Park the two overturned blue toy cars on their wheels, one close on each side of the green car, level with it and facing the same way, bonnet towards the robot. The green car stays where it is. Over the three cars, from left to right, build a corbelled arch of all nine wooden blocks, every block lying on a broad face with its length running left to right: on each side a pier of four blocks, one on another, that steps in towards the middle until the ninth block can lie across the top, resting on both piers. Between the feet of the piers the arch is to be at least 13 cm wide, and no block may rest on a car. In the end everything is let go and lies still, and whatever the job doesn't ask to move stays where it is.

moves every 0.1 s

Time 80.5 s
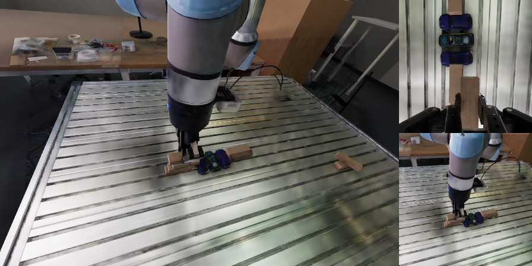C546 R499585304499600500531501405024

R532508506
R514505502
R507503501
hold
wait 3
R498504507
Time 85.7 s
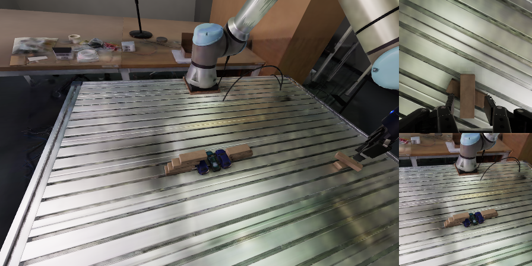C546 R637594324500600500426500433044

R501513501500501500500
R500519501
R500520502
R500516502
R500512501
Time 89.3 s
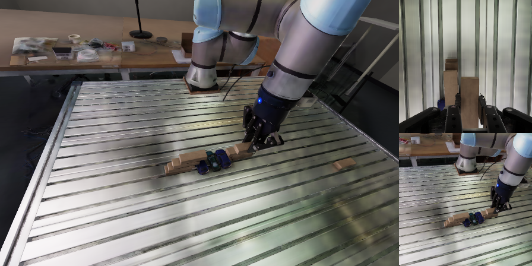C546 R540585316500600500528500404024

R486503498500496500490
R494501499
hold
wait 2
R498503506
R496507513
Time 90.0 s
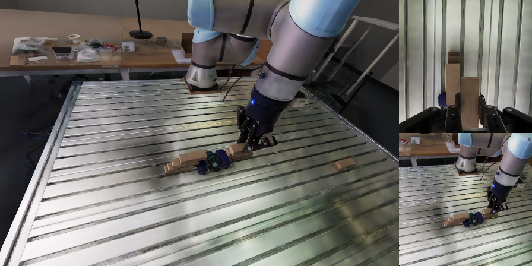C546 R537587317500600500532500405024

R494515519
R494519518
R496518512
R497514506
R499509502
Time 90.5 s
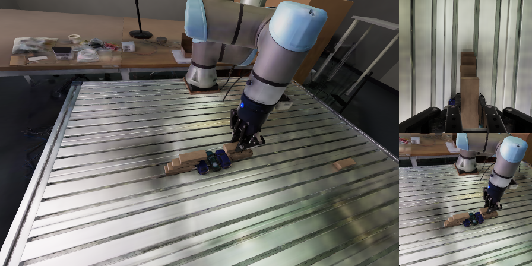C546 R535593322500600500532500405024

R499507502
R500503501500501501520
R499502501500501501520
R500501501500500500520
R500501500500499500512
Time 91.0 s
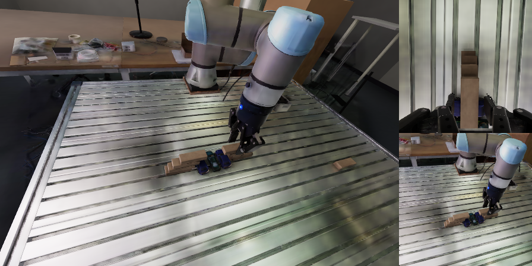C546 R535595323499600500531500405044

hold
hold
hold
hold
R502491500
R503483500
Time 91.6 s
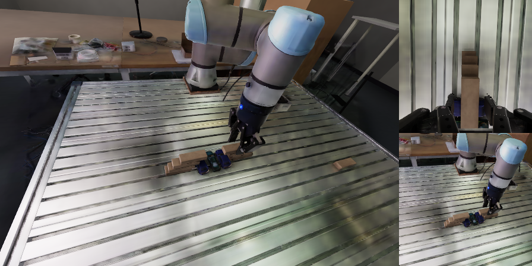C546 R535595323499600500531500405044

R520472500
R537468501
R557477501
R565490502500501500500
R571502502
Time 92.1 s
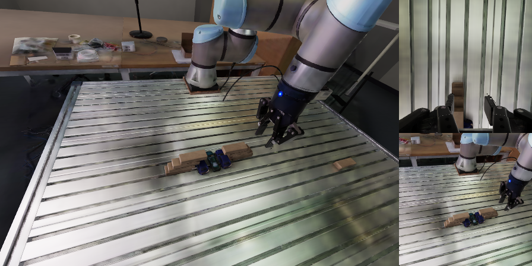C546 R556585323499600500531500405044

R571505502
R571507502
R571507502
R571506502
R571506502
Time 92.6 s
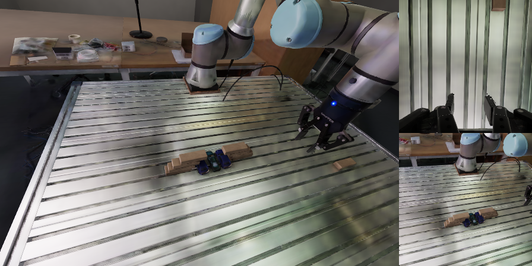C546 R585587324499600500531500405044

R571507502500501499500
R571508502
R570510502
R570512502
R565517502
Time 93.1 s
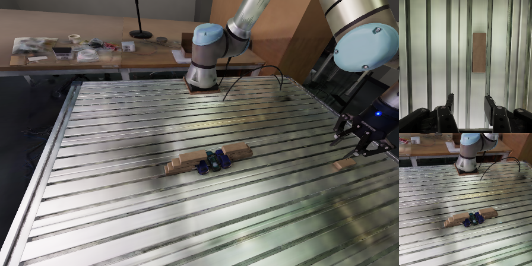C546 R621591324500600500530500405044

R561521502
R544519502
R530515501
R512507501
R505504500
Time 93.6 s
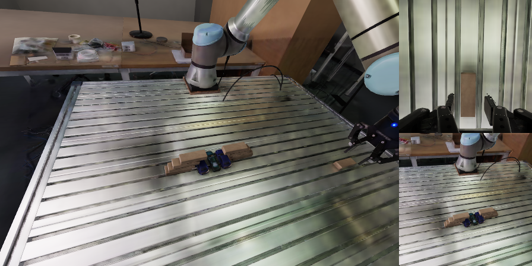C546 R637598324500600500530500405044

R500501501
hold
R500507501
R500513501
R500519501
R500520501
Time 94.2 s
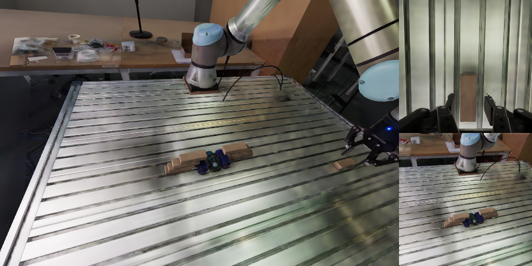C546 R637602324500600500530500405044

R500516501
R500512501
R500508501
R499507501
R499504501
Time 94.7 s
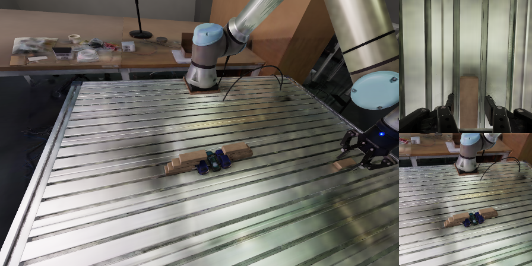C546 R637606324500600500530500405044

R499502500
R500501500
hold
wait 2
R500500500500500500460
R500500500500499500460
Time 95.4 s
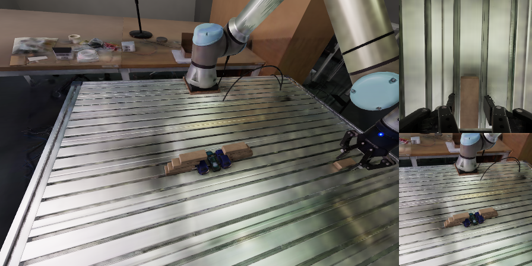C546 R637607325500600500530500405035

R500499500500499500460
R500499500500500500473
R499490500500500500475
R498482500500500500475
R487463498500500500475
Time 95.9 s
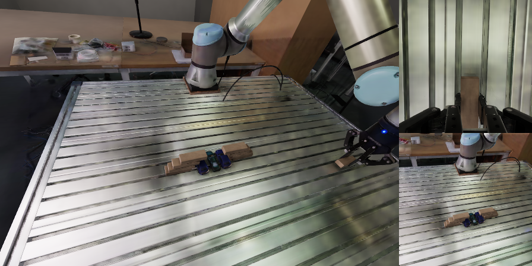C546 R636603325500600500530500405024

R476451496
R454453493
R440466492
R428481491
R428486491
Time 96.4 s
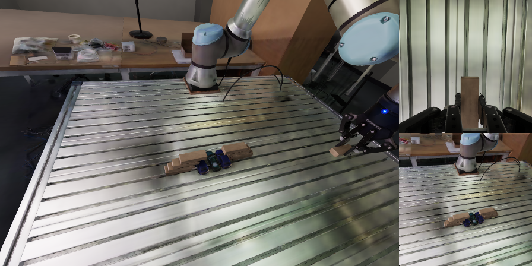C546 R616587322500600500530500405024

R426491491500499500490
R426490490
R426491490
R427491490
R427491491
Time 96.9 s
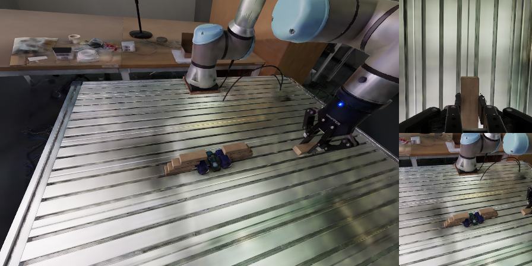C546 R579583317500600501531501405024

R426491491
R426491491
R426491491500499501490
R426493492
R426496492
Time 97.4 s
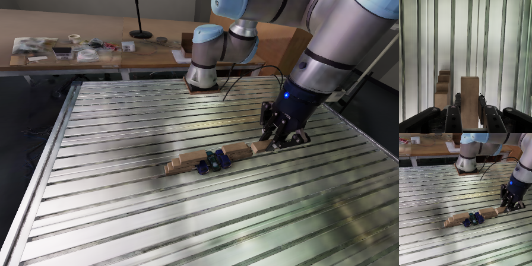C546 R546579313499600500531501405024

R429503492
R433507492
R450509494
R465509497
R484506499
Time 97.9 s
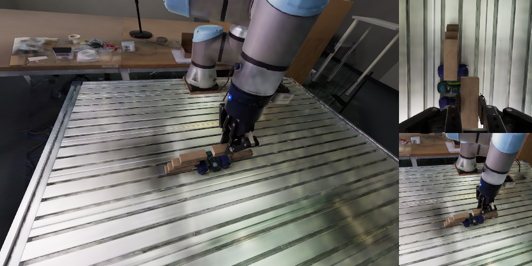C546 R523582310499600500531500405024

R492503500
hold
hold
R497504508
R495508515
R494515519
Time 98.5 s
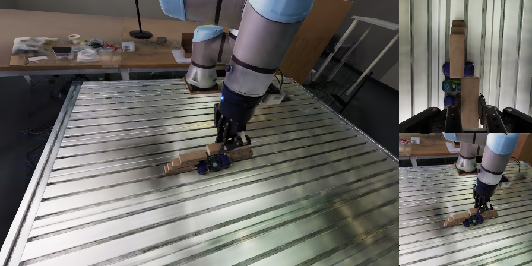C546 R520584313499600500531501405024

R495518517
R496518512
R498514507
R499509502
R500507501
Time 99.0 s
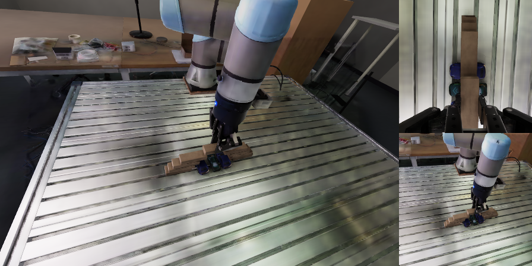C546 R519591317499600500531500405024

R500503500500500500520
R500502500500500500520
R500500501500500500520
R500500501500500500512
R500500501
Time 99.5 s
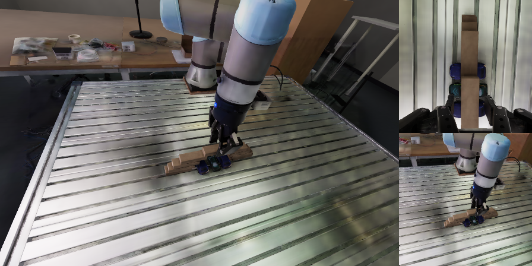C546 R519591317499600500531501405044

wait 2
R500494500
R500488500
R499472502
R498461504
R497453508
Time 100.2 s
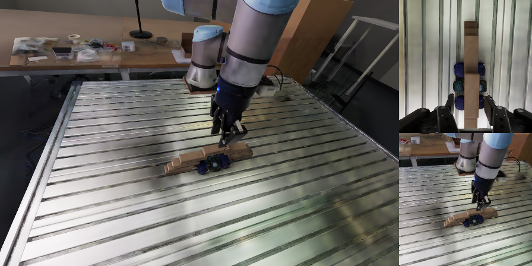C546 R519581319499600500531501405044

R496455511
R496466510499500499500
R497477507
R499490502
R500495500
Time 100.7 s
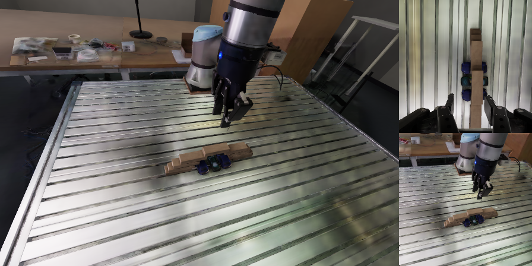C546 R518569322500600500531500405044

hold
hold
hold
hold
hold
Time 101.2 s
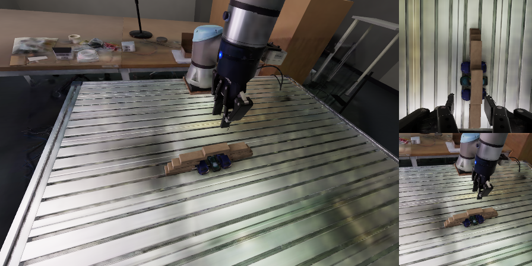C546 R517569322500600500531500405044

hold
hold
hold
hold
hold
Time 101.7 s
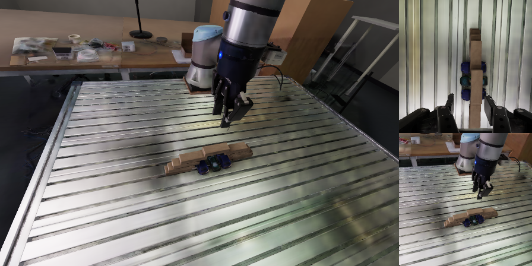C546 R517569322500600500531500405044

hold
hold
hold
hold
hold
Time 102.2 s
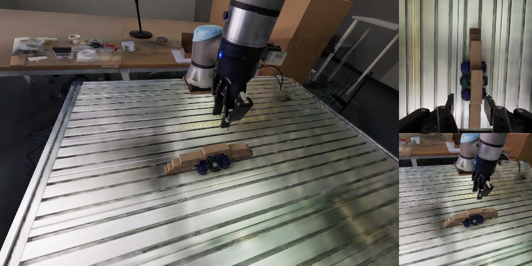C546 R517569322500600500531500405044

done
